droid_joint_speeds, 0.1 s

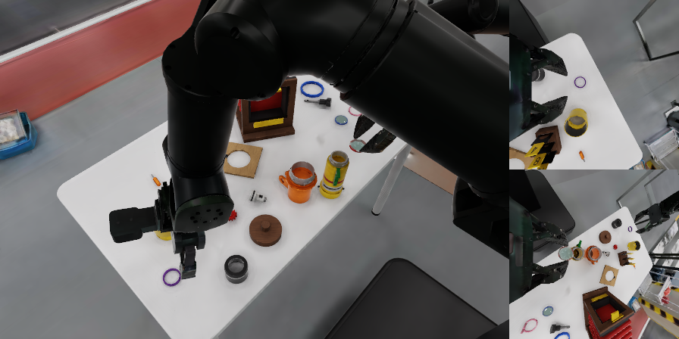R joints -45 -50 55 -134 -105 68 -49, 315 -46 177, 30 40 -87, 80 -60 0, 40. L joints 57 158 -7 -101 -142 -2 5, 428 406 67, 17 12 -98, 88 -47 9, 55. Camera 73 535 789, 45 -44 -77, -70 -71 0

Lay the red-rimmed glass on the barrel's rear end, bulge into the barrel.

[-0.01, 0.00, 0.00, 0.00, 0.01, 0.01, 0.01, 1.00, 0.12, 0.08, 0.02, 0.15, 0.01, -0.04, 0.15, 0.41]
